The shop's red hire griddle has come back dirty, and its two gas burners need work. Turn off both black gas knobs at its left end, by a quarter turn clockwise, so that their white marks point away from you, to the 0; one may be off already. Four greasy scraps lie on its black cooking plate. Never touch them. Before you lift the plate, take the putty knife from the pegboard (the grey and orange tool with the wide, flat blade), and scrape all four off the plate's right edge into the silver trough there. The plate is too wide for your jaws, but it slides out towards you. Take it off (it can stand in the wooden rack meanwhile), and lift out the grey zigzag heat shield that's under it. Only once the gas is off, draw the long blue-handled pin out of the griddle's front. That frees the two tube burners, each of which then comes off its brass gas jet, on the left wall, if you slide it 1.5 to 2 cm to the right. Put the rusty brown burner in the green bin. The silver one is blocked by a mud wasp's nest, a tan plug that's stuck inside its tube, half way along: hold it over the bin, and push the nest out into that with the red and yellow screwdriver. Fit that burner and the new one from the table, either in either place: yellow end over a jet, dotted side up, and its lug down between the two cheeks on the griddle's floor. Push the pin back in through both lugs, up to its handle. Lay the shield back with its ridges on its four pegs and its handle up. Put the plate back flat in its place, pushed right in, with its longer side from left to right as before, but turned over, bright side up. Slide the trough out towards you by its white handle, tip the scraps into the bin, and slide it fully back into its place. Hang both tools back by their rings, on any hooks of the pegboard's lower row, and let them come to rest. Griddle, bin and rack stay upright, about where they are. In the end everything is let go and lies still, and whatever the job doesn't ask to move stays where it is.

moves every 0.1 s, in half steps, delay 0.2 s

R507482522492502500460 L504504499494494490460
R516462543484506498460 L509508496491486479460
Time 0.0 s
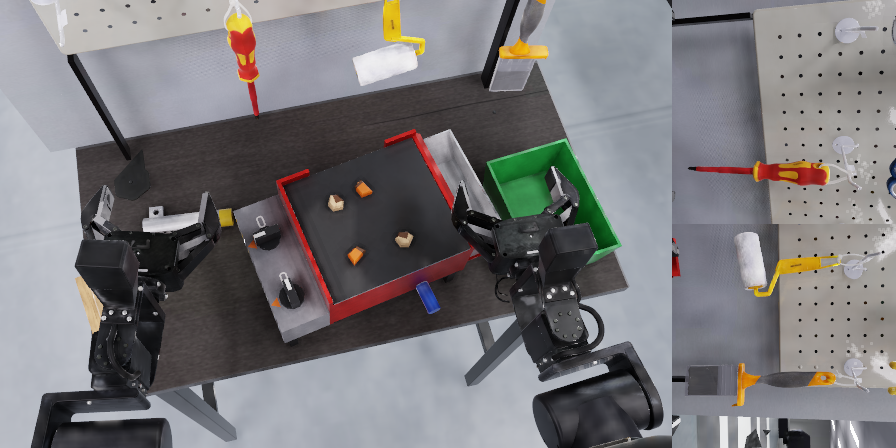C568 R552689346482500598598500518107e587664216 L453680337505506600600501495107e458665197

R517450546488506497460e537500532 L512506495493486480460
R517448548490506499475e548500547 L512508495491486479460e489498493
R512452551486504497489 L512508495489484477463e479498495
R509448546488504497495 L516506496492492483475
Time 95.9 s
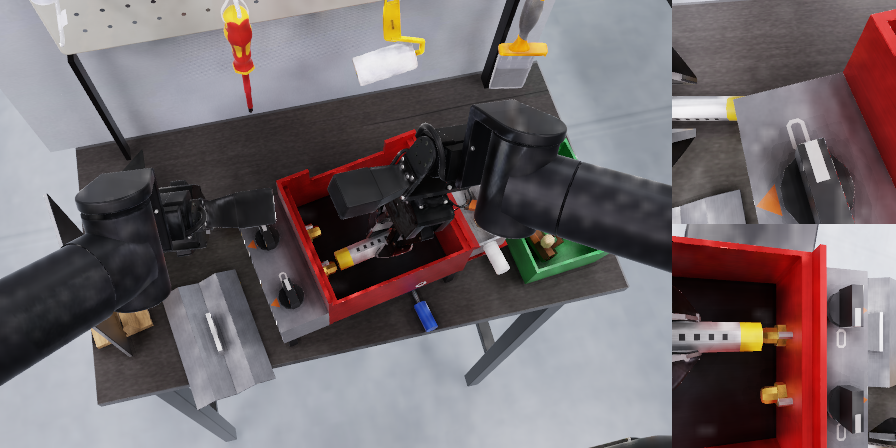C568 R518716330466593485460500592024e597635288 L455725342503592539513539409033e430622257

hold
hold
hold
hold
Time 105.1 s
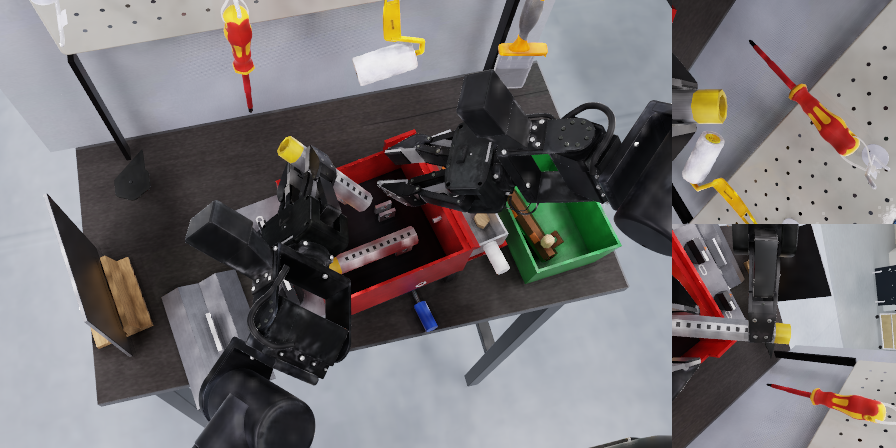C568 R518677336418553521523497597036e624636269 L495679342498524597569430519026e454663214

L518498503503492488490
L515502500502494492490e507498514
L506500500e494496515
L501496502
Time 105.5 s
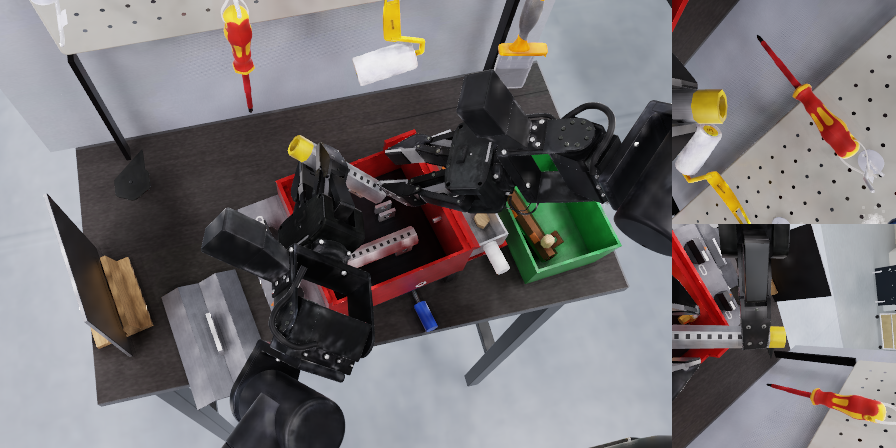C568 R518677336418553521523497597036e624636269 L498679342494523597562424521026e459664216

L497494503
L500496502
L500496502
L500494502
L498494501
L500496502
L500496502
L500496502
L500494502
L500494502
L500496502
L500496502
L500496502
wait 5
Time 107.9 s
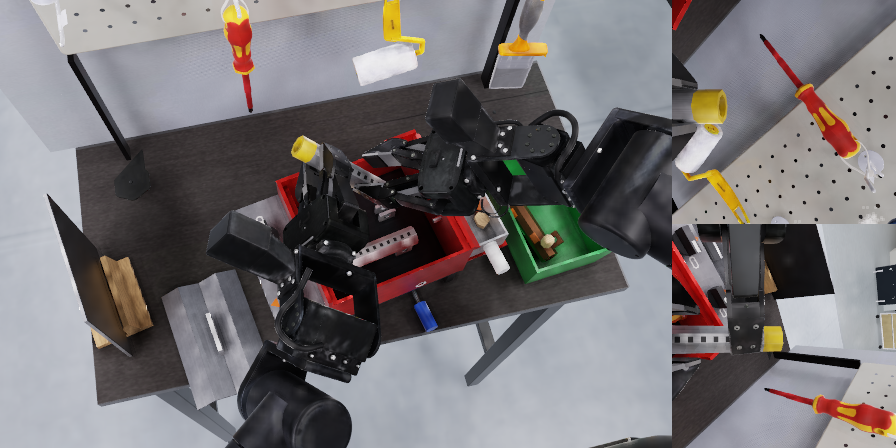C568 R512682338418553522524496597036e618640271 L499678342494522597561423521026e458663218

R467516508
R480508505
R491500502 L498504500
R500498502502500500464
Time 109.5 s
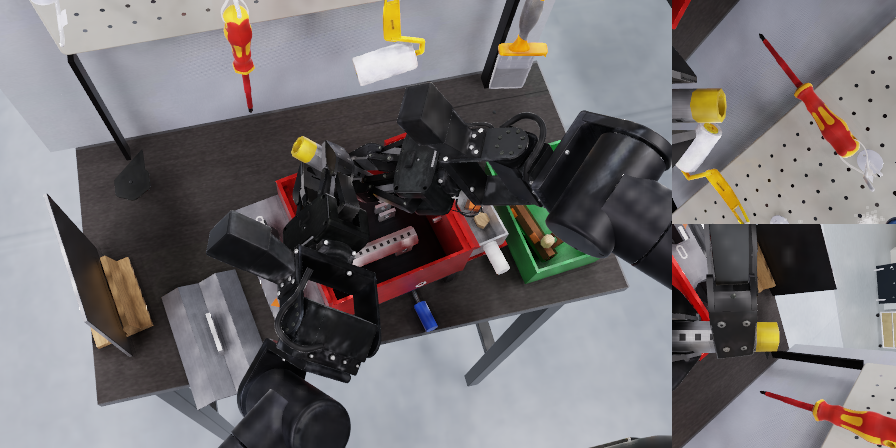C568 R506686339418553522524496597024e613643272 L499678342494522597561424521037e456662219

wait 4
L501494471
L502488445
L492500428493502504485e450496460
L478512426485504509485e438490461
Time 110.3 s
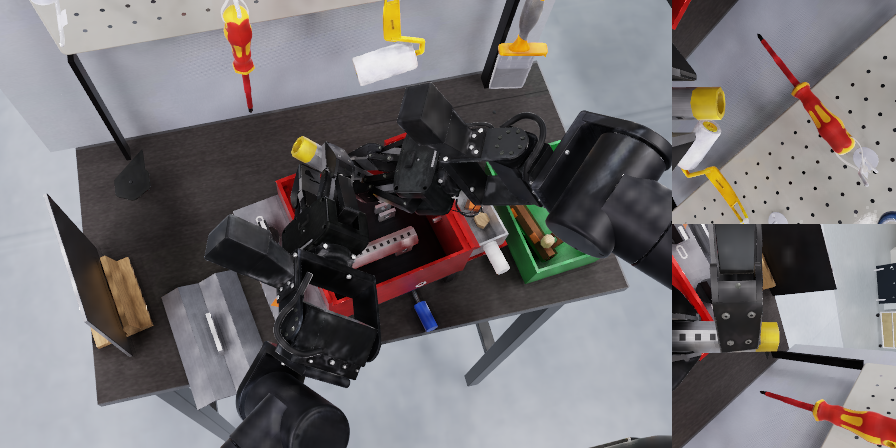C568 R506686339418553522524496597024e613643272 L498677340494521598561424521039e454662218

L477510451488504507489
R504504501500492492490 L472518458485504511500
R508508502500484484490 L460526455480504515500
R507506506500484484490 L457524458482504514500
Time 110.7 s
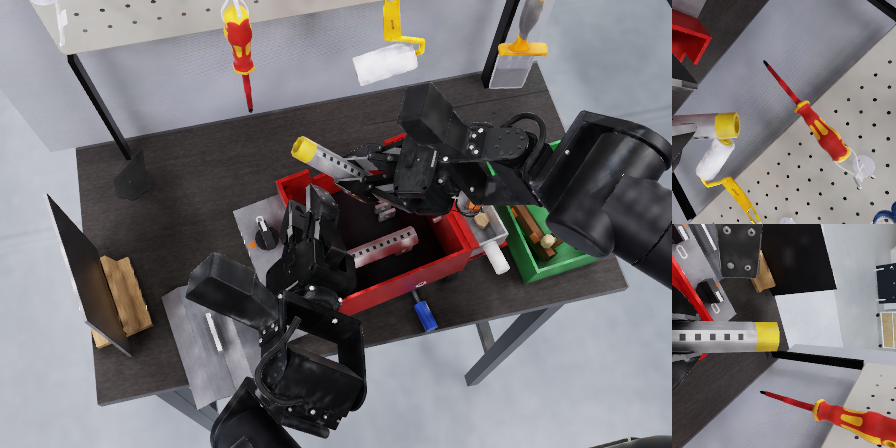C568 R506686339418554521523496597024e612643273 L495678328494529596565429525025e444661211

R508506508500484484490 L457524458480506513500
R509510504501480480490 L452528453478506515500
R507508506503484482490 L455522458482504514500
R507506506502484484490 L455524458480504515500
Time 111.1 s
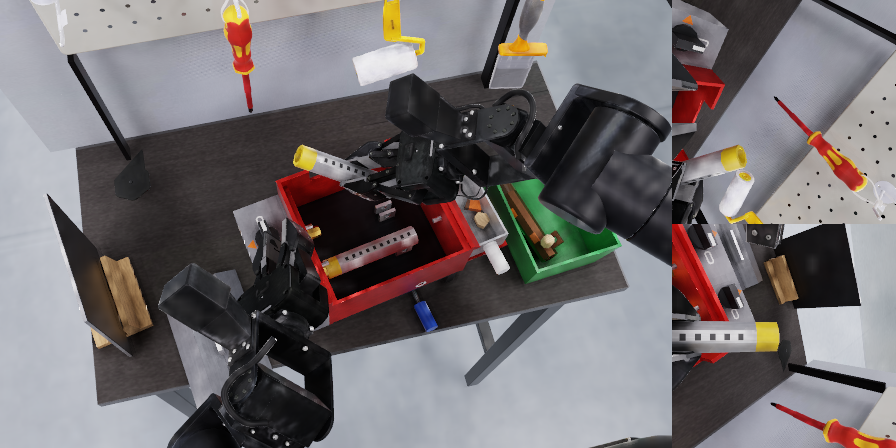C568 R507688340423562513512494599024e611639278 L488683320494540591572438532025e435657207

R507510504499480481490 L452528453477506517500
R507508506500484484490 L454520461482504514500
R505506505501482482490 L457528464481504516500
R508510502499478479490 L460540461477506517500
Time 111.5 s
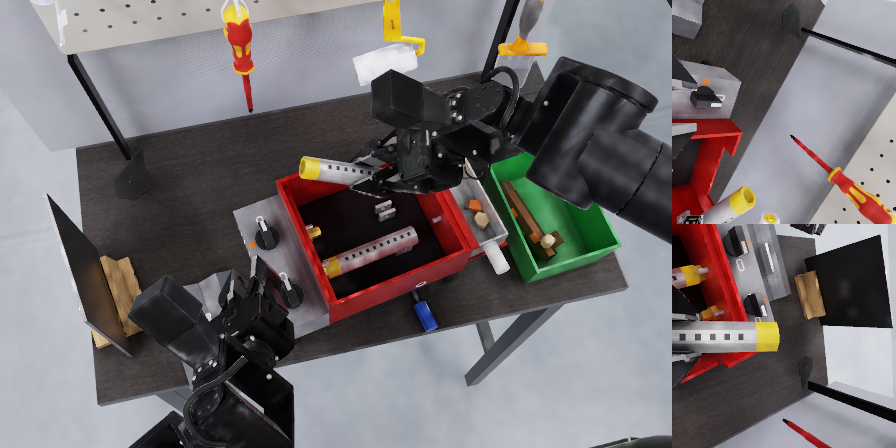C568 R510690341431573503497493600024e608635284 L478689310492554584580453538025e424650203

R505506505500484484490 L466532471482504514500
R505506505502484484490 L475538477482504514500e493494494
R507510504501480482490 L479554476478506515500e500500500
R505506503500484484490 L481550479482502514500
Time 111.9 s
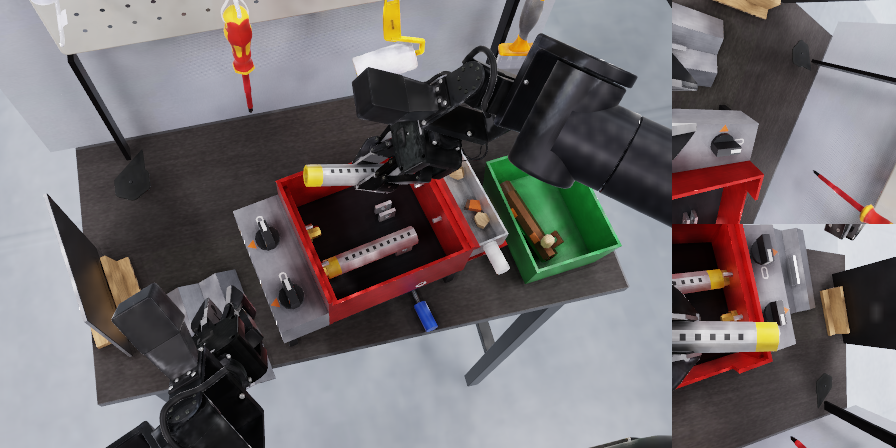C568 R511692342440580496485494599024e604631288 L471695304489563576585466541025e418646202

R507508506500486484490 L486554484482502514500
R507514504501482482490 L491564485480506513500
R505514503500482484490 L493562488480506513500
R505530503500486485490 L493562488480504513500
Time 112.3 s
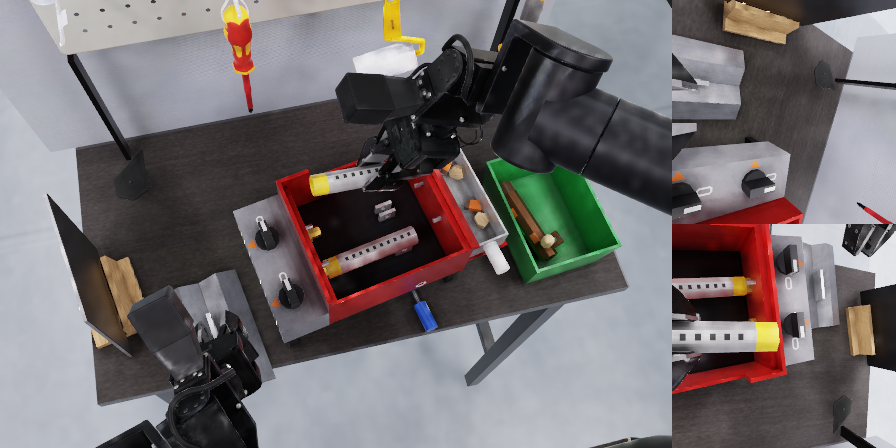C568 R513694343453588489472497596024e599628292 L467708299483573566589483542025e419647203

R505548503501488488490 L495566488480504513500
R506552500499488487490 L494562490482504514500
R503550497498492493490 L499532496490502508500
R500546500 L502508500
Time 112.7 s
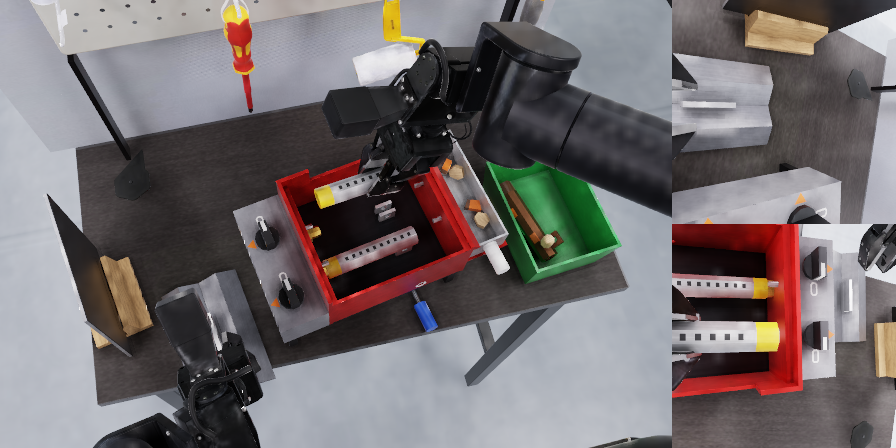C568 R514700344462591486463499593024e594627294 L465720297478580557591496540025e421648206

R502544499
R501538494
R500530494
R500522494
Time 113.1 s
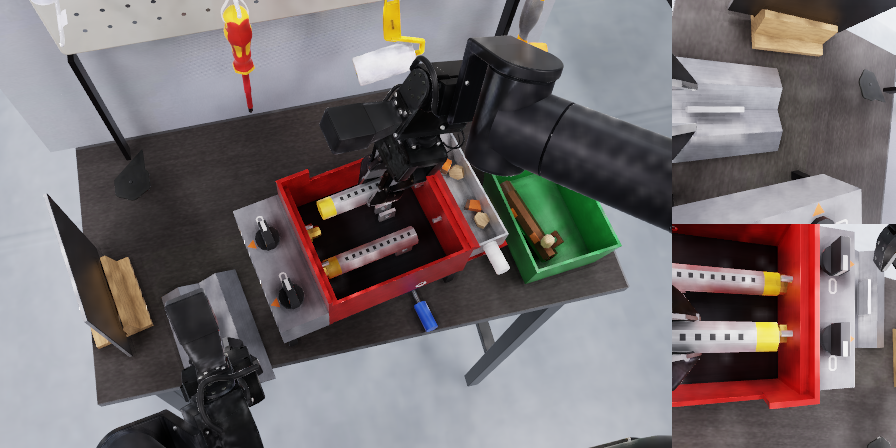C568 R515709344465592485460500592024e589629294 L465724296476581553592501539025e423649208

R501520494
R501520496
R499520496
R499520496
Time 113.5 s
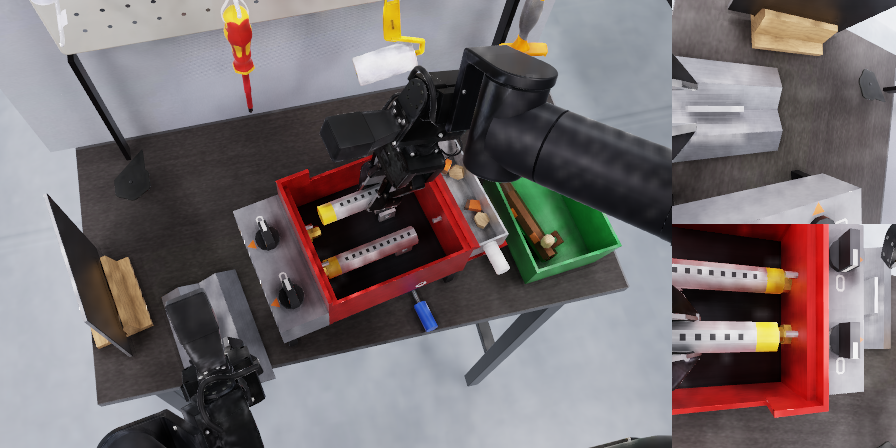C568 R515712344465592484460500592024e587631293 L465724296476581553592501539025e423650208

R500518494
R501514494
R501508494
R499504496
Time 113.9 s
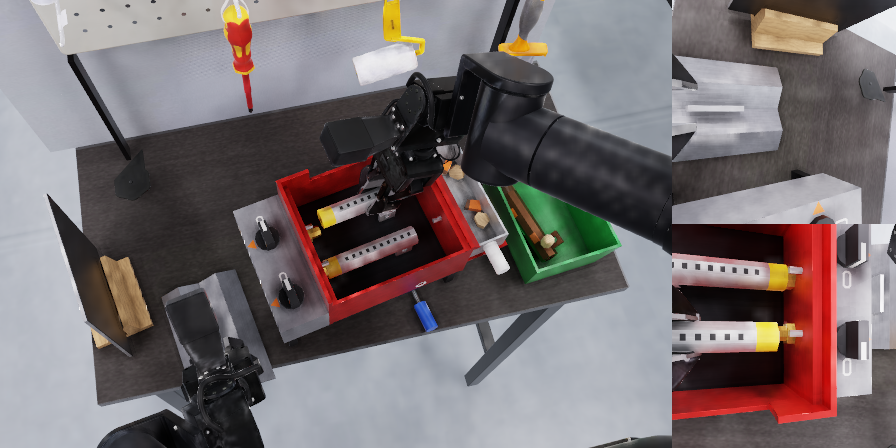C568 R515715344465592484460500592024e586632293 L465724296476581553592501539025e423650208

R499504496
R499504496
R501504496
R501504496
R501504496
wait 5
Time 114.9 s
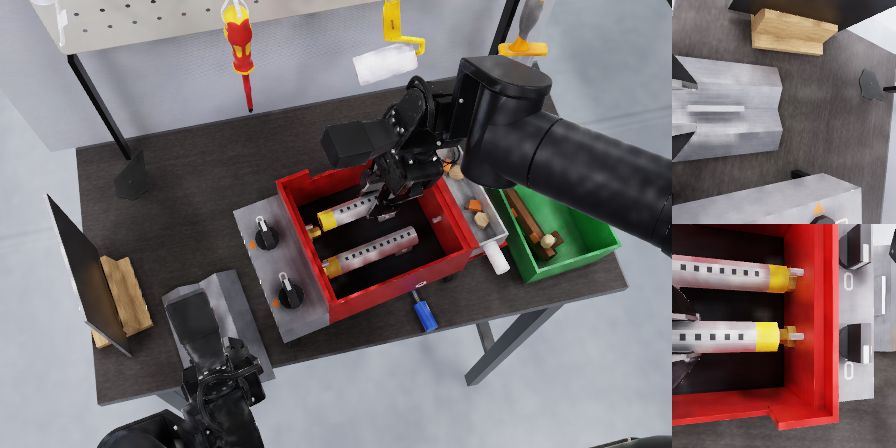C568 R515716343465592484460501592024e585632293 L465724296476581553592501539025e423650208

R500504500
R502510500499502498490
R502514500
R500514500
R500514500
R498516500
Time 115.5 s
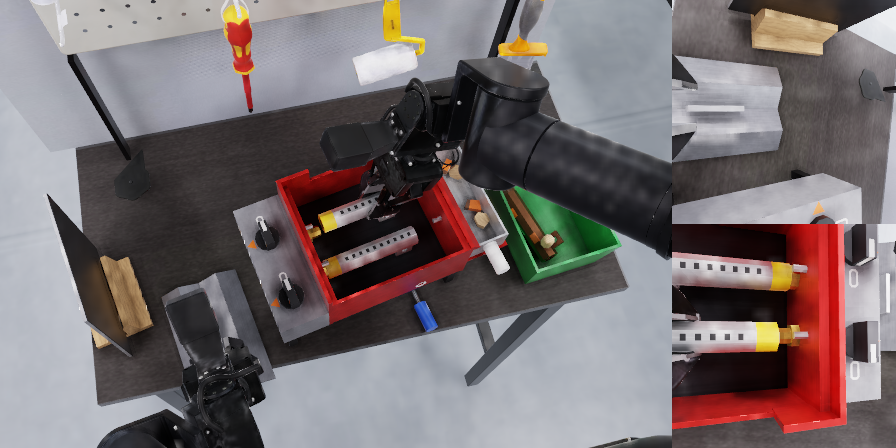C568 R515718344466593484461501592024e584632293 L465724296476581553592501539025e423650208

R499516498
R500516498
R495508497
R489504495
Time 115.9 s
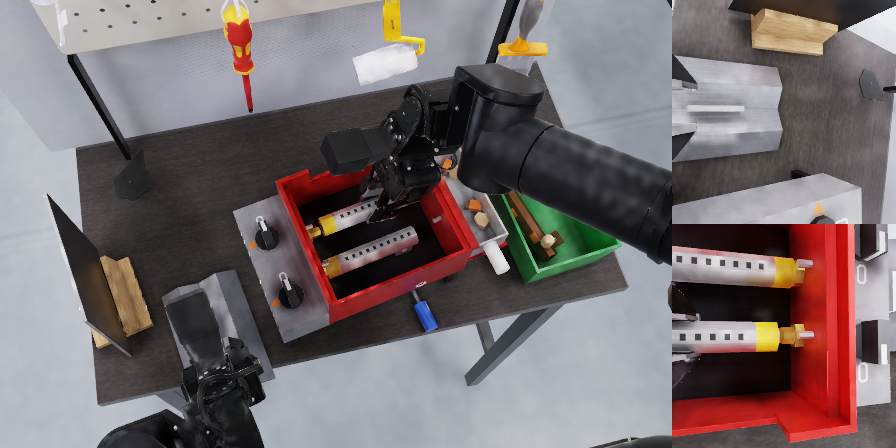C568 R515721344466593484461501592024e582633292 L465724296476581553592501539025e423650208

R485500494
R485500494
R485500494
R483500494
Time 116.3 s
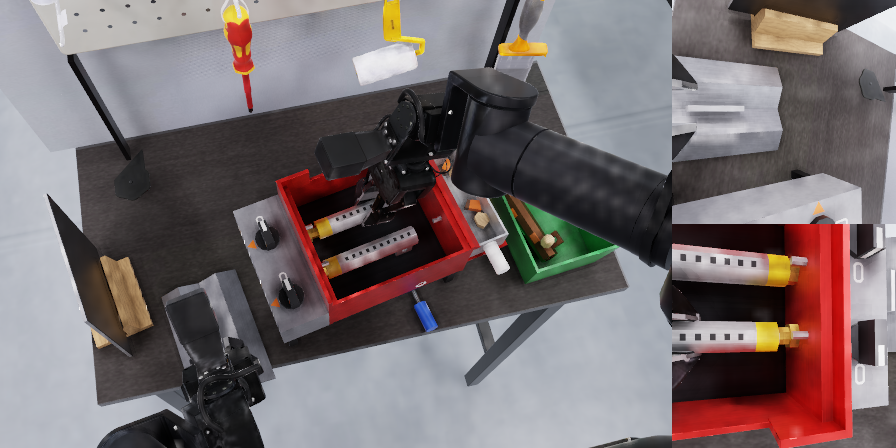C568 R513722343466593484461502592024e581634292 L465724296476581553592501539025e423650208

R489500495
R496500499
hold
hold
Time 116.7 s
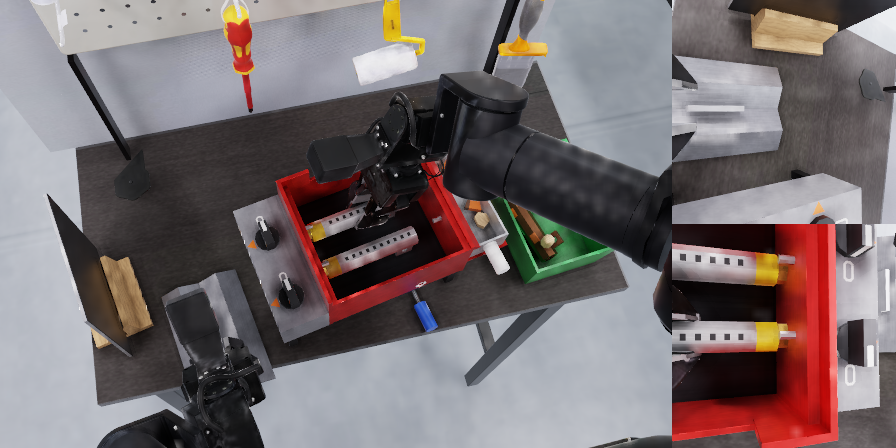C568 R511722342466593484460502592024e579634292 L465724296476581553592501539025e423650208

R498500500500500500514
R498500500500500500514
R498498500500500500512
hold
hold
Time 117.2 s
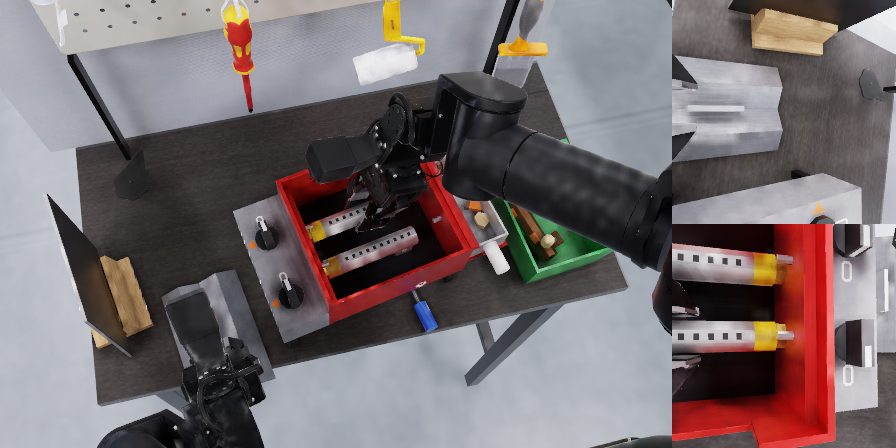C568 R511722342466593484460502592034e579634292 L465724296476581553592501539025e423650208

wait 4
R502452500
R502406500
R506392493504510507500
R513406481507520512500
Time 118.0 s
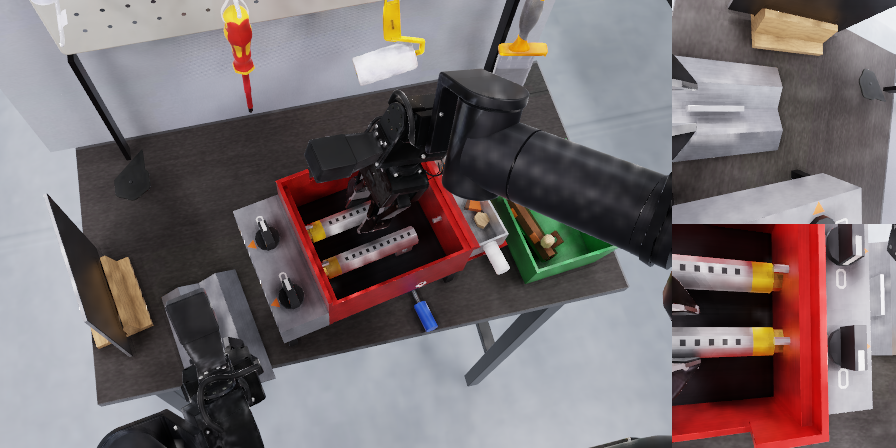C568 R511720341467593483461503592036e581633292 L465724296476581553592501539025e423650208

R528448462506526516500
R531480452506530518500
R536500447504534517500
R534500447504534517500
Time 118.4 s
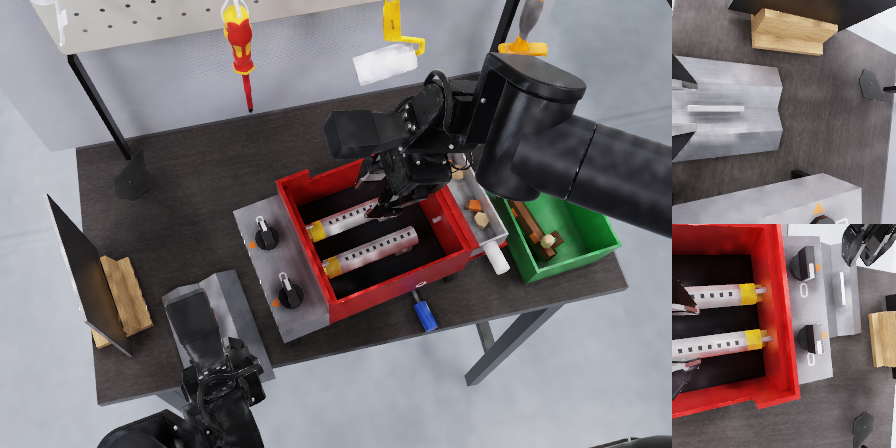C568 R515701337457590494476495597036e600631290 L465724296476581553592501539025e423650208

R536500447504534517500
R536502447504534517500
R538502448504534517500
R539502446504534516500
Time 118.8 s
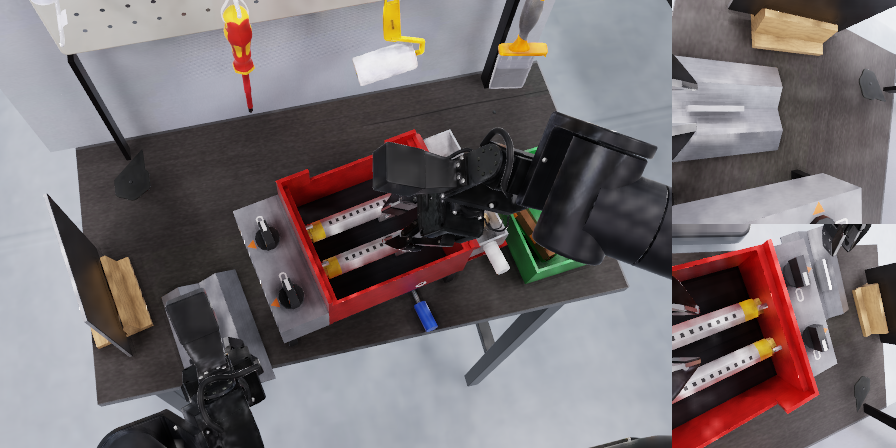C568 R521700328446584510502489599036e615636277 L465724296476581553592501539025e423650208

R538502448504534516500e549526405
R536504447504534517500e544522400
R536512447504536517500
R535518451504536517500
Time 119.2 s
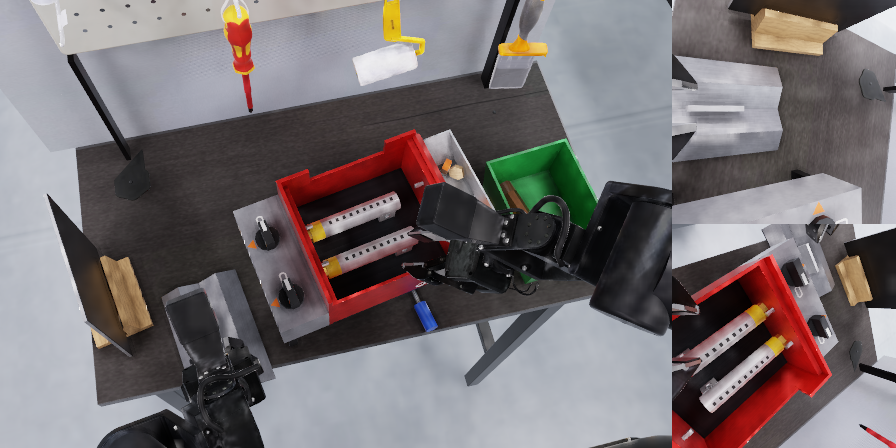C568 R528700319441576529527485595036e626640261 L465724296476581553592501539025e423650208

R528530454504534517500
R527540457504534517500
R520554462502534517500
R519566468502534517500
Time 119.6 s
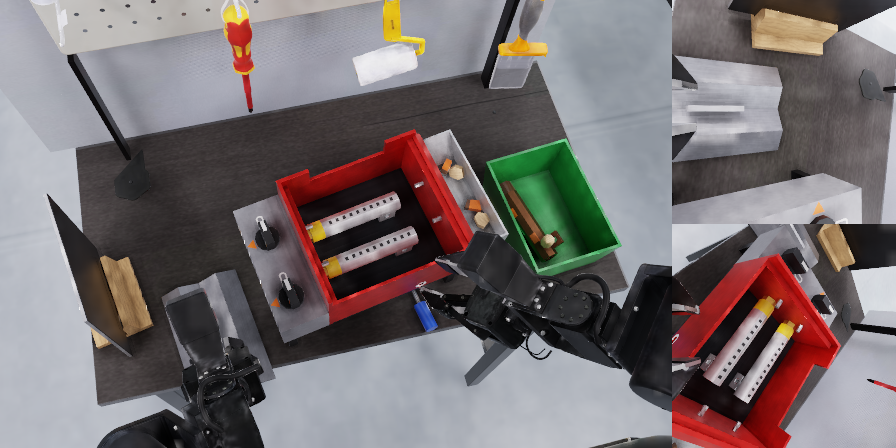C568 R533702312441566548552486584036e631643243 L465724296476581553592501539025e423650208

R514572470502536517500
R514576470502536517500
R506550475499520510500
R505546479500518508500
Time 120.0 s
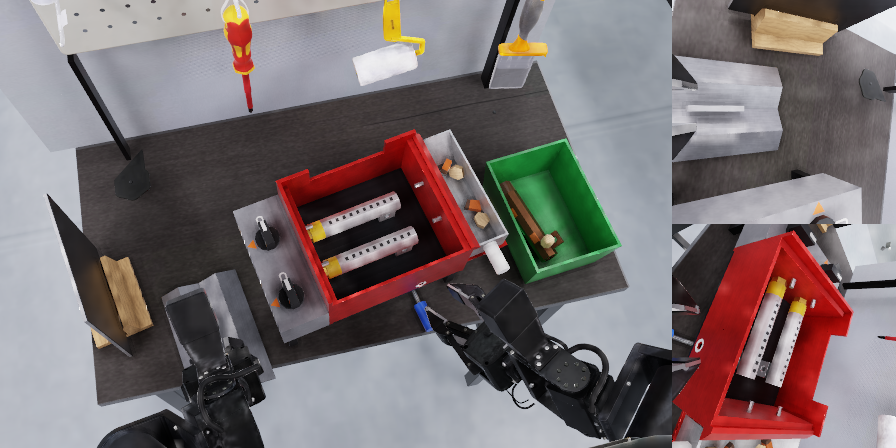C568 R537713308448556564573490568036e628647228 L465724296476581553592501539025e423650208

R507540489504522509500
R505550481501522511500
R503530486500512506500
R503526488499510504500
